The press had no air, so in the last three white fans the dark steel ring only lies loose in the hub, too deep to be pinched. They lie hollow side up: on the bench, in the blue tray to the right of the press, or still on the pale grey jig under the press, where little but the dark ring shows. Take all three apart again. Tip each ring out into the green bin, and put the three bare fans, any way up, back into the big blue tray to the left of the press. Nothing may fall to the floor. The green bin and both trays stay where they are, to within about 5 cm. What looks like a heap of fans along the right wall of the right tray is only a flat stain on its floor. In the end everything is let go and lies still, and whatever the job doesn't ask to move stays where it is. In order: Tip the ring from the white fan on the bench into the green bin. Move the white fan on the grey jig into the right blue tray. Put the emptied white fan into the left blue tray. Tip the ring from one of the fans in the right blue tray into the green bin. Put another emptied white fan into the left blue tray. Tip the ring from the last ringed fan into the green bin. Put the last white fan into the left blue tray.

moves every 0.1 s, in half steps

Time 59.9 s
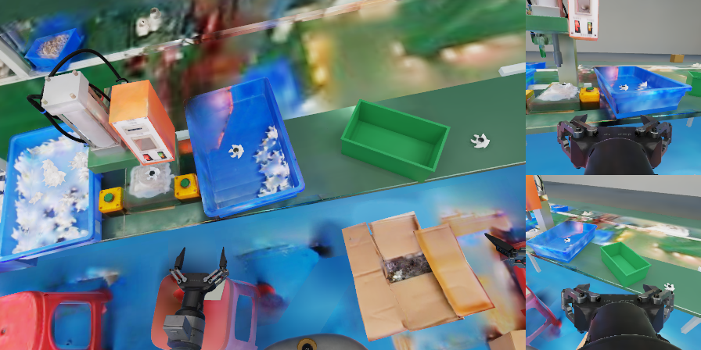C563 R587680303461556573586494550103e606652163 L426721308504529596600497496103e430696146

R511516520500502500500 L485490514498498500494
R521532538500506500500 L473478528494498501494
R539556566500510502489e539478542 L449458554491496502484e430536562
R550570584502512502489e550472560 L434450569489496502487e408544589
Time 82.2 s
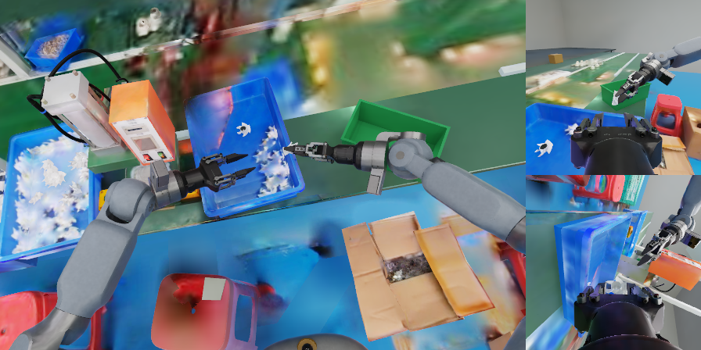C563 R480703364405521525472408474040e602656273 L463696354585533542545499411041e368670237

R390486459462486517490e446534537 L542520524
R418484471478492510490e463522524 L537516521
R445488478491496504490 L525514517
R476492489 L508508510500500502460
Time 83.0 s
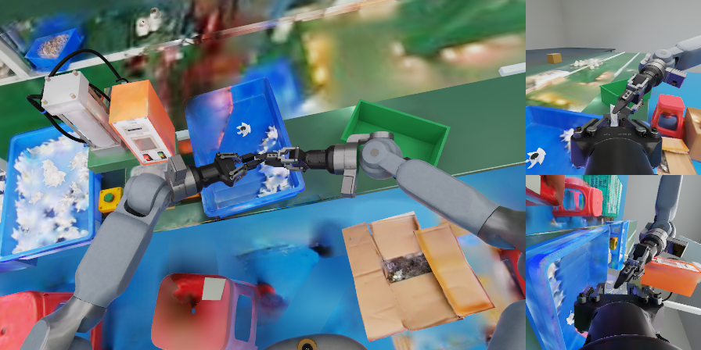C563 R464701358403518516479403486040e595660278 L470699358585533542544499410013e372673242

L496504499500500502487
L496502499
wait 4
R502498500500502500527
R502498500500502500527
R504498501500500500524
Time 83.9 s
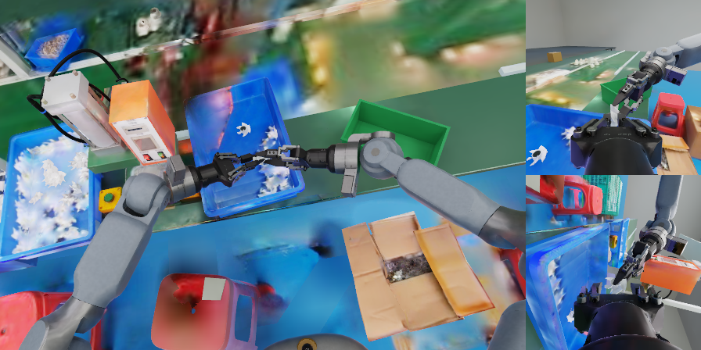C563 R465700359403518517479403486061e596659278 L469700357584534542545500410013e372672241

R499500494500498500509 L506498501
R515498497494504499500e515480497 L481494490500498498490
R531498498488508500500e525474488 L455488480500496500490
R519510516467524500500 L412494472497486504490
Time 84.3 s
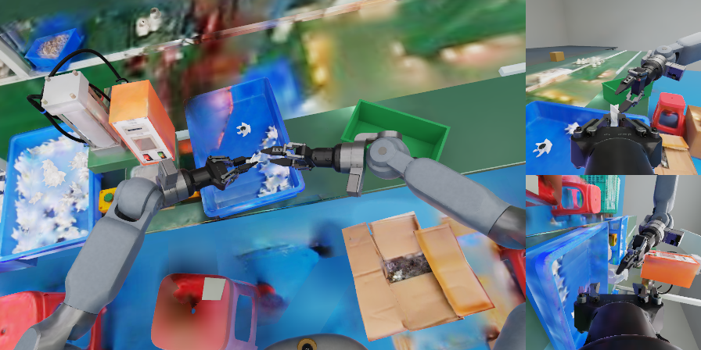C563 R469700361404520522479402495066e598657277 L462699355583535544547499412013e368670236

R494522531449538503500 L393498464497478504490
R468528529440540507500 L381512460497474506490
R459532533439544509500 L384514458495474505490
R455534534441546513500 L383514462495472505490e465466404
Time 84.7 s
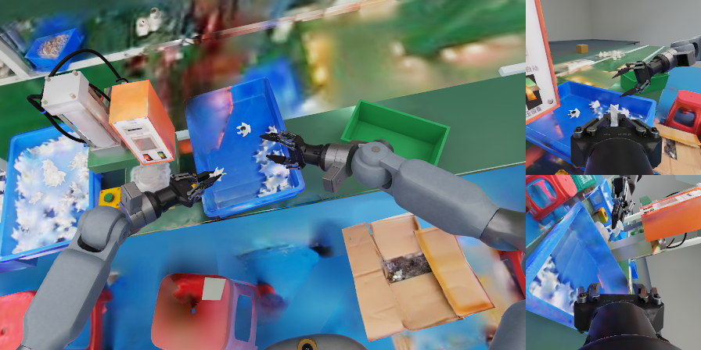C563 R467705369413527540488407536066e596658278 L440701349573539556561499421013e359664220

R457534535440546517500e453556510 L381516464495470507490e472460409
R463540536441548520500e448566505 L380518468493470507490
R468542539443550522500 L377514473493470507490
R475546538447552525500 L375510481495468505490
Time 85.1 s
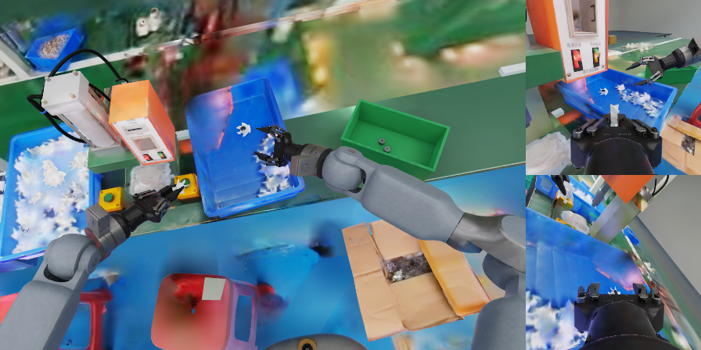C563 R460713379429538559525435572066e584671280 L410704343554545571580499439013e353652202

R478546543450554527500 L373510483495468505490
R479550539452554530500 L372510489493470505490
R479550539452554530500 L371506495491470504490
R477550538455556532500 L366502500491468504490
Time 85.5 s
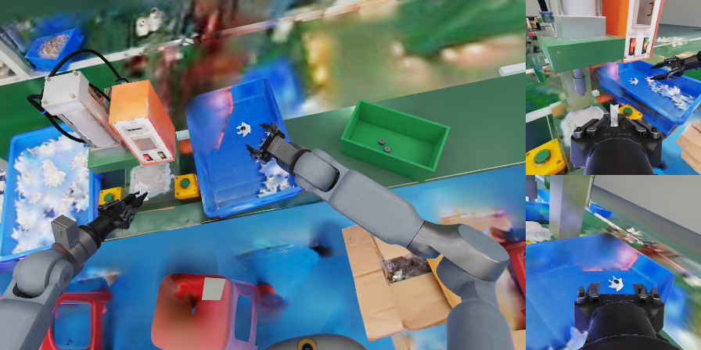C563 R456720387444546569561466571066e570682280 L388706341539550577590498456013e351642195

R474546540459558535500e383562483 L365500502493468505490
R478544529466546528500 L363502503493468503490
R484534521476534520500 L363506503491468502490
R494522509486518510500 L363510505491466502490e502516500
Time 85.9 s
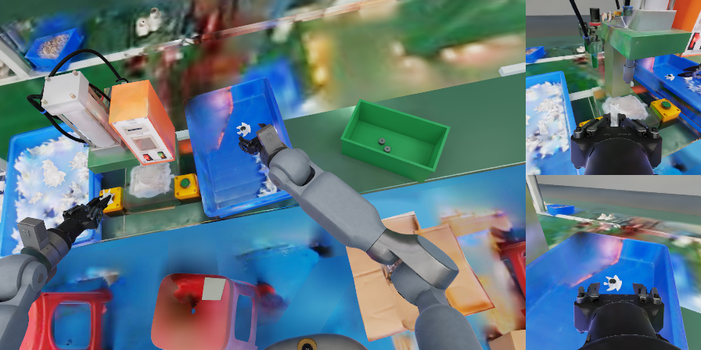C563 R451727395460553575587496549066e549691278 L357707341517556581598499481013e351639194

R493514495495502503500e508486514 L362510507492466501490e503528505
R501506496e527476521 L367524504492468499490
L365528502492466501490
R494496497 L365528504494466501490
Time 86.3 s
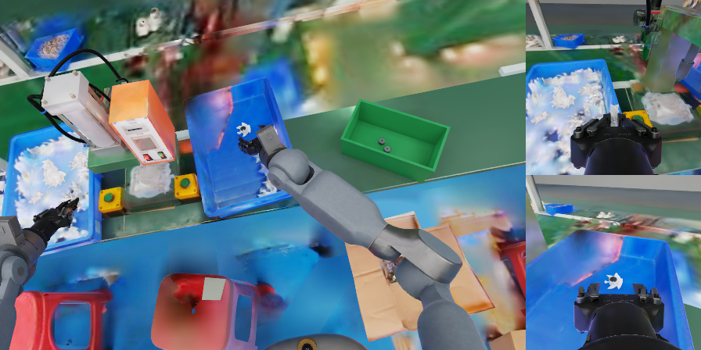C563 R451728395460553575587497548066e551688280 L330713342498562579600498504013e352645196

R495500495 L367532504494466499490
R493504493e520474522 L372540501492468499490
R497504495e524466527 L378542502492468499490
R507494505 L406534501494476499490
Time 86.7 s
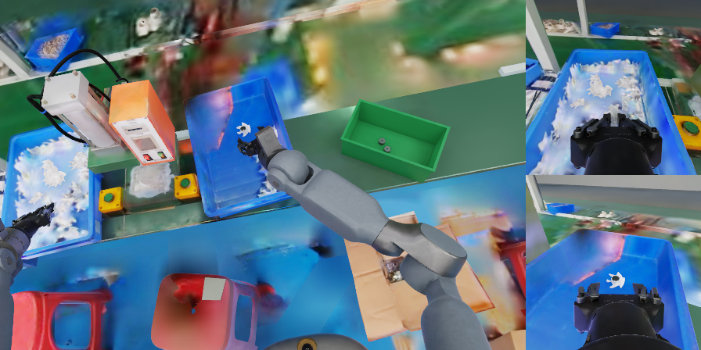C563 R450728394460553574587497549066e553686282 L308720342483566573597499523013e354654203

R502496502 L435526500498482498490
R498504498 L465508500500490498490
R500504498e512480514 L490502500
Re512482514 L500496502
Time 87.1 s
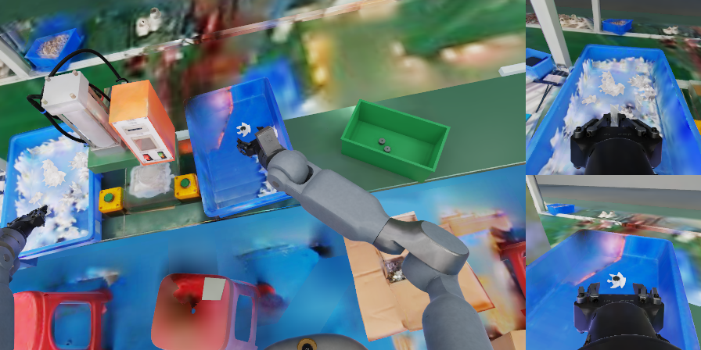C563 R450728394459553574587498549066e554684283 L300724342478567571595498531013e355657207

R506498503
hold
hold
hold
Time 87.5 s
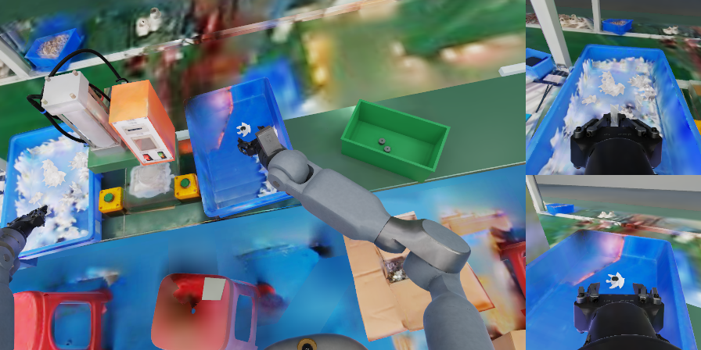C563 R451728394460553574587497549066e554684284 L300723342478567571595498531013e355657207

hold
hold
hold
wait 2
R491510515 L497516508
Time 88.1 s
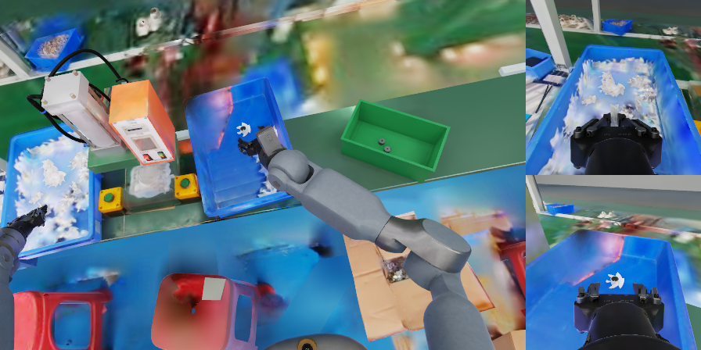C563 R451728394460553574587497549066e555683284 L300723342478567571595498531013e355657207

R483520527 L496534513
R477532536 L497550518
R476538540 L490554519
R483536538e457474523 L489546516
